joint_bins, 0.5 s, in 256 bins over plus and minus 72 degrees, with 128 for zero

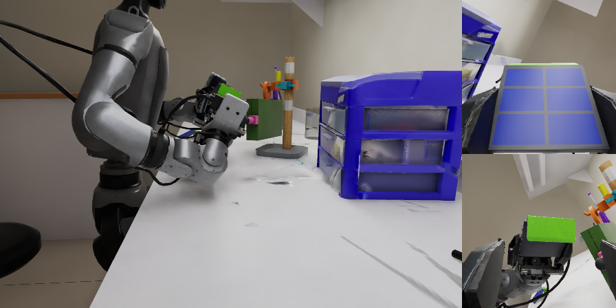R joints 5 -34 22 -5 74 -11 73, 179 -74 157, 29 78 55, 90 -2 -44, 65. L joints 11 34 -4 -33 -59 17 -47, 186 31 171, 35 -88 32, -87 -17 46, 60. Camera 85 -795 208, 14 97 -21, 99 -14 0

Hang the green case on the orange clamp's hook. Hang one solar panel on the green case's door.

139 127 125 113 109 115 110 210 148 126 149 127 131 110 123 61
